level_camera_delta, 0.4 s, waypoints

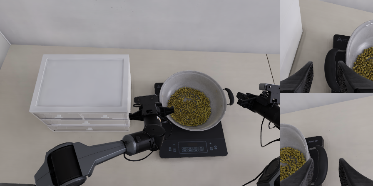R 412 759 362, -27 61 75, 94 33 7, 34. L 44 768 330, 0 64 77, 98 -14 11, 33. Camera 935, 0 90 44, 100 0 0

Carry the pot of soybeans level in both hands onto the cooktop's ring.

R499495499501499500501 L505485501503502495501
